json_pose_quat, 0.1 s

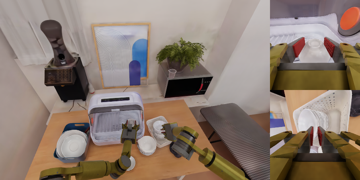R 524 -188 126, 53 10 -84, -82 -17 -54, 11. L 618 26 89, 92 -6 -38, -7 -100 0, 54. Base. Camera 58 0 887, 76 0 -65, 0 -100 0
{"right": {"position": [0.524, -0.188, 0.126], "rotation": [0.218, -0.742, 0.607, -0.181], "gripper": 0.011}, "left": {"position": [0.618, 0.026, 0.089], "rotation": [0.017, 0.831, -0.029, 0.556], "gripper": 0.054}, "base": [0.000, 0.000, 0.000]}

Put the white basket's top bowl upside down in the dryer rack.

{"right": {"position": [0.521, -0.189, 0.123], "rotation": [0.220, -0.742, 0.606, -0.182], "gripper": 0.000}, "left": {"rotation": [0.017, 0.831, -0.030, 0.556]}, "base": [0.000, 0.000, -0.001]}
